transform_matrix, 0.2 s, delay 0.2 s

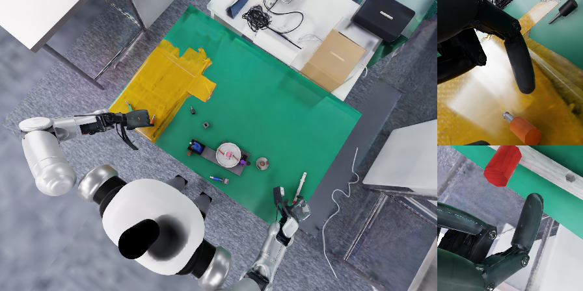R 412 -454 54, 26 -4 -96, 83 -50 25, 41, tips 82 127 66, 56 136 145, 33 96 74, 11 104 76, -12 113 68. L 271 375 58, 21 -1 -98, -48 87 -11, 42, tips 51 -123 97, 3 -141 151, -10 -96 73, -31 -98 75, -50 -97 68. Camera 291 -68 1117, 11 7 -99, 59 -80 1
right matrix: 0.488 0.833 0.261 0.412 0.868 -0.495 -0.041 -0.454 0.095 0.247 -0.964 0.054; gripper: 0.041; thumb: 0.082 0.127 0.066; index: 0.056 0.136 0.145; middle: 0.033 0.096 0.074; ring: 0.011 0.104 0.076; little: -0.012 0.113 0.068
left matrix: -0.855 -0.475 0.208 0.271 -0.487 0.873 -0.007 0.375 -0.178 -0.107 -0.978 0.058; gripper: 0.042; thumb: 0.051 -0.123 0.097; index: 0.003 -0.141 0.151; middle: -0.010 -0.096 0.073; ring: -0.031 -0.098 0.075; little: -0.050 -0.097 0.068

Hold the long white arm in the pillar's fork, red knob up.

right matrix: 0.497 0.827 0.263 0.410 0.863 -0.504 -0.044 -0.461 0.096 0.249 -0.964 0.051; gripper: 0.046; thumb: 0.081 0.127 0.066
left matrix: -0.855 -0.475 0.207 0.271 -0.486 0.874 -0.006 0.375 -0.178 -0.106 -0.978 0.058; gripper: 0.041; thumb: 0.051 -0.123 0.096; index: 0.003 -0.140 0.151
